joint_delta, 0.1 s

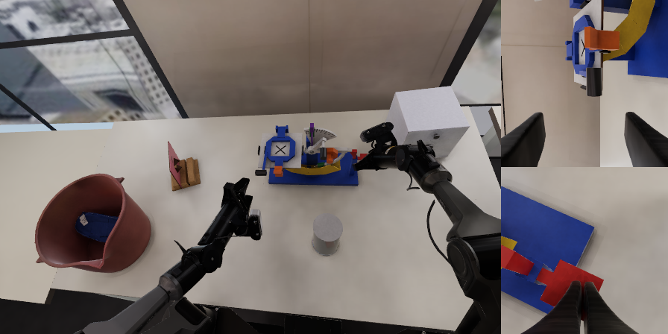R joints 14 111 -82 14 32 -22, 484 -168 125, 52 23 -82, 41 -91 0, 0. L joints -29 61 -25 -41 -18 119, 314 177 222, 91 -25 -33, -34 0 -94, 59. Camera -6 1 892, 50 22 -84, 12 -98 -18

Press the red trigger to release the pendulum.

R501506515517480485500 L500500500500500500501
